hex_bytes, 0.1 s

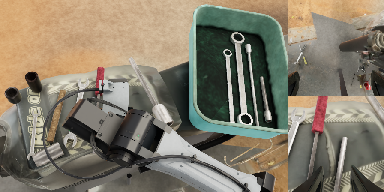R 5 598 259, -6 76 64, 99 -2 11, 38. L -410 583 119, -13 89 44, 97 1 25, 98. Camera 752, 12 88 46, 99 -13 0

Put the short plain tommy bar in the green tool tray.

7DE7FE8217FB7FC7FB9AB800800800800800800000
